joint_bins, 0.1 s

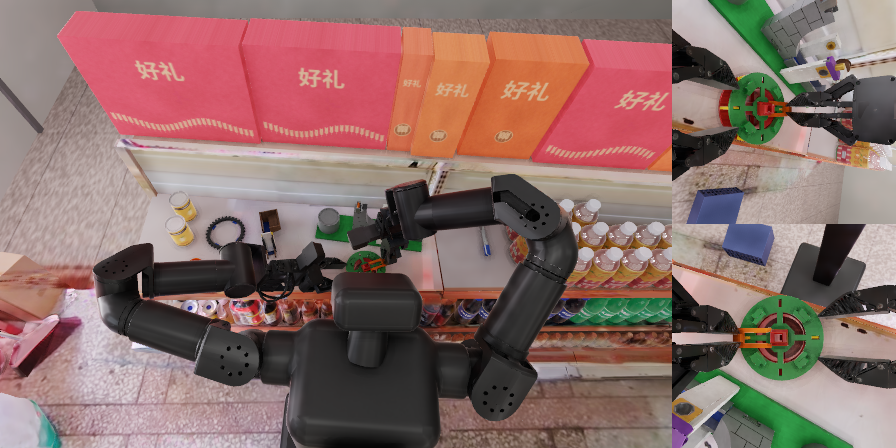R joints -139 -21 131 -122 -66 40 41, 365 -76 51, 1 -2 -100, 92 40 0, 9. L joints -117 77 -141 -147 70 15 6, 311 45 36, 33 -74 -58, -92 -40 -1, 50. Camera -167 46 1088, 53 3 -85, 8 -100 1

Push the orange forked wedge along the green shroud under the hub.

128 128 128 128 128 128 128 0 128 128 128 128 128 128 128 125
